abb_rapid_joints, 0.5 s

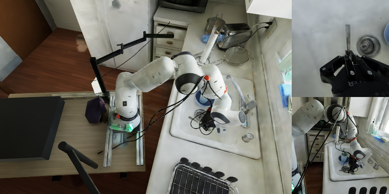R joints 1 46 -9 -105 25 127 16, 527 -26 -110, -32 27 -91, 65 76 0, 12. Camera 87 -469 981, 2 54 -84, 100 -4 0
MoveAbsJ [1.1,45.7,-9.3,-104.9,25.0,126.8,15.8], vmax, fine, tool0;
g_MoveTo 11.6;

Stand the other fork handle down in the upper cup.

MoveAbsJ [6.1,36.1,-9.0,-113.8,21.2,135.4,9.5], vmax, fine, tool0;
g_MoveTo 0.0;
